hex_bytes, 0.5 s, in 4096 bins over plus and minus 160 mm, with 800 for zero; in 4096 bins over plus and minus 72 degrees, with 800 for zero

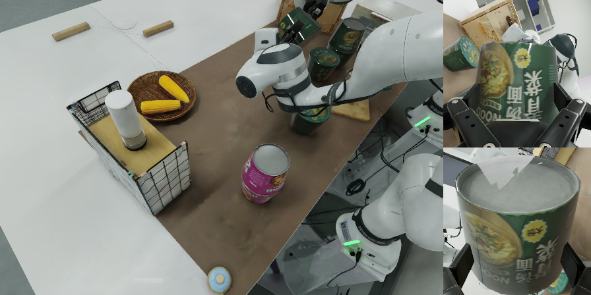R 327 460 822, -41 16 -90, -26 92 28, 88. L 271 453 775, 52 5 85, 34 -93 -15, 88. Camera 755, 6 83 55, 100 -7 0

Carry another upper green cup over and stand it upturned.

7B689C9C27FF900B6D00078F72460F8DA99A4A0004
